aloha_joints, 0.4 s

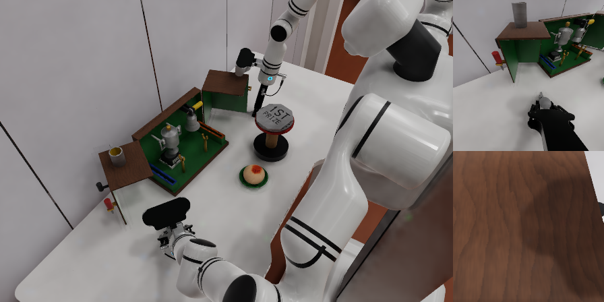R joints 81 87 -35 62 -15 16 -15, 395 -244 21, 17 5 -98, 31 -95 1, 34. L joints -7 -72 -40 -80 71 -10 56, 351 288 27, 54 -35 -77, -55 -84 0, 32. Camera 6 583 849, 34 -56 -76, -85 -53 0
[-0.120, -1.249, -0.697, -1.398, 1.234, -0.177, 0.982, 0.51, 1.416, 1.517, -0.618, 1.074, -0.259, 0.271, -0.254, 0.54]

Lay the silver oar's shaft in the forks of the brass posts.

[-0.160, -1.171, -0.631, -1.467, 1.241, -0.128, 0.888, 0.39, 1.412, 1.523, -0.618, 1.067, -0.259, 0.275, -0.254, 0.55]
